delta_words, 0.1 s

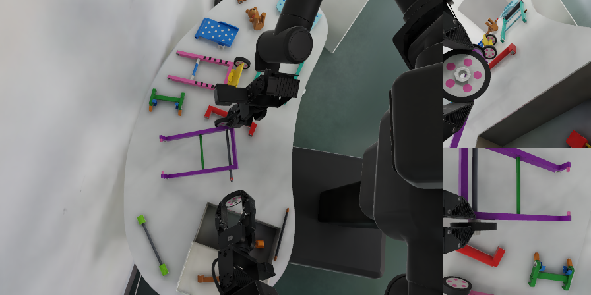R 28 839 295, -40 92 -4, -9 0 100, 12. L 34 829 56, -3 58 81, -75 52 -40, 72. Camera 963, 0 97 24, 100 0 0

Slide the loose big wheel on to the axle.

R right 0 close 12 L right 3 away 7 tipaway 3 cw 6 tipleft 5 close 41
